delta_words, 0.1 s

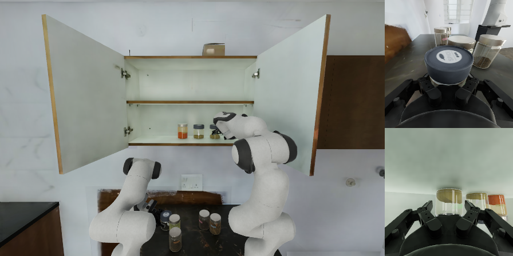R 198 207 1190, -36 42 83, -92 0 -40, 85. L -197 865 1072, 89 43 -14, -17 3 -98, 84. Camera 919, 0 14 99, 100 0 0

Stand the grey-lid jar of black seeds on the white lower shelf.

R right 27 up 11 near 65 ccw 1 open 1 L right 3 up 12 away 3 tipaway 1 close 34
